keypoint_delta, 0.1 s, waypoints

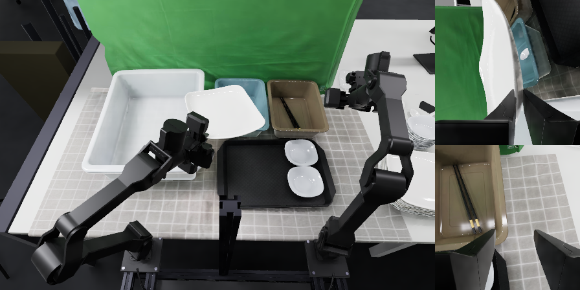R 445 631 599, 9 85 52, 99 -1 -15, 38. L -39 614 455, 51 45 73, -24 90 -37, 4. Camera 863, 0 82 57, 100 0 0

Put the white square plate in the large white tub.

R500501501495500500504501498 L480501534463498521457506519
